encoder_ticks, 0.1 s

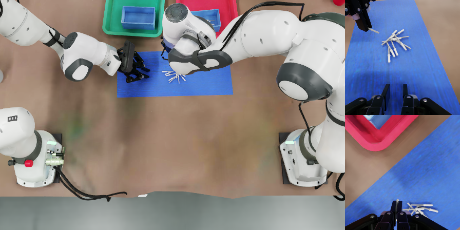R joints 53 30 1 -112 -2 143 95, 363 -19 65, 2 1 -100, -62 -78 -2, 5. L joints 16 51 -42 -144 46 196 40, 313 104 17, -7 -69 -72, -99 11 0, 24. Camera -158 -23 1257, 23 1 -97, 0 -100 -1
2649,2390,2061,773,2027,3680,3124,5,2229,2630,1568,413,2572,4280,2501,24

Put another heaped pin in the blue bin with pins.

2646,2355,2063,758,2031,3646,3121,0,2229,2632,1569,415,2571,4276,2500,24
